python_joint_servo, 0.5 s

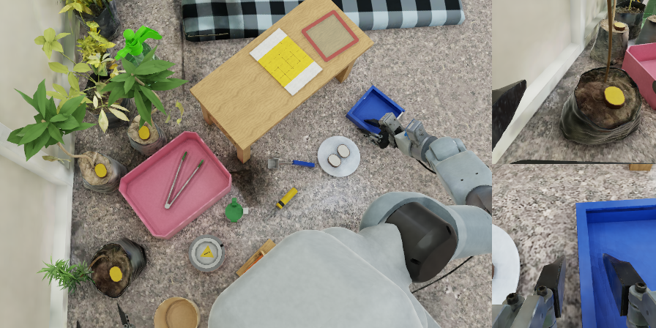R joints -94 49 34 52 37 20 -33, 232 -574 21, 74 9 -66, 12 -99 0, 35. L joints 111 -76 -50 -96 -20 -22 32, 291 325 206, 92 -27 -28, -28 -96 1, 101. Camera 96 18 1436, 19 -16 -97, -65 -76 0
right.servo_j([-1.633, 0.852, 0.597, 0.901, 0.651, 0.350, -0.567])
right.gripper.move(0.035)
left.servo_j([1.936, -1.318, -0.873, -1.683, -0.345, -0.382, 0.558])
left.gripper.move(0.101)

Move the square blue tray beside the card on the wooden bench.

right.servo_j([-1.625, 0.854, 0.592, 0.892, 0.647, 0.350, -0.570])
right.gripper.move(0.029)
